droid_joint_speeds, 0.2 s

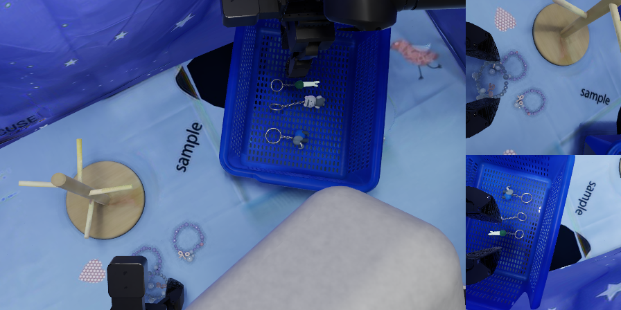R joints -85 -50 90 -114 -52 77 30, 419 -203 152, 4 10 -99, 94 -34 0, 36. L joints 36 23 -4 -159 33 89 17, 195 155 68, 39 -20 -90, -45 -90 1, 50. Camera 158 26 1012, 18 -9 -98, -44 -90 0

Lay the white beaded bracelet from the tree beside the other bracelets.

[0.00, 0.00, 0.00, 0.00, 0.00, 0.00, 0.00, 0.61, -0.78, 0.38, 0.01, 1.13, 3.25, -0.07, 3.02, 0.68]
